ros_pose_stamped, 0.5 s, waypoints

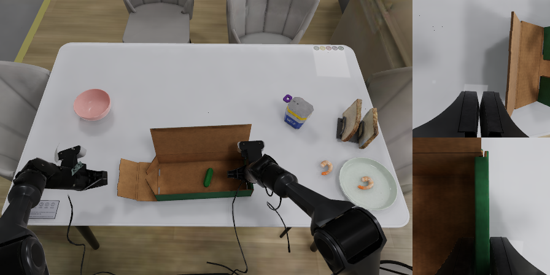R 343 -152 40, 34 1 -94, 5 -100 0, 8. L 303 298 88, 26 -37 -89, 3 -92 40, 0. Camera -3 -5 896, 49 -1 -87, -1 -100 1
right_pose: {position: {x: 0.3431, y: -0.1516, z: 0.0399}, orientation: {x: -0.985, y: -0.022, z: -0.172, w: 0.004}}
right_gripper: {position: 0.0083}
left_pose: {position: {x: 0.3035, y: 0.2982, z: 0.0877}, orientation: {x: 0.971, y: 0.041, z: 0.128, w: 0.198}}
left_gripper: {position: 0.0000}

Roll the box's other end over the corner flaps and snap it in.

right_pose: {position: {x: 0.3424, y: -0.1496, z: 0.0407}, orientation: {x: -0.985, y: -0.021, z: -0.173, w: 0.006}}
right_gripper: {position: 0.0000}
left_pose: {position: {x: 0.3097, y: 0.2986, z: 0.0942}, orientation: {x: 0.968, y: 0.045, z: 0.143, w: 0.200}}
